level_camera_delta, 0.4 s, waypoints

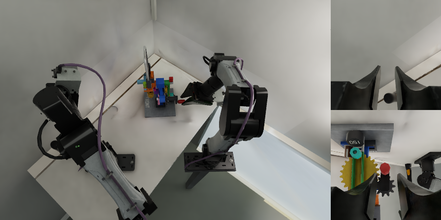R 89 718 427, -49 87 -6, 8 -2 -100, 33. L -332 530 315, -55 30 78, 79 51 35, 23. Camera 837, 1 88 47, 100 -1 0

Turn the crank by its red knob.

R492512504503501500499 L500500500500500500501
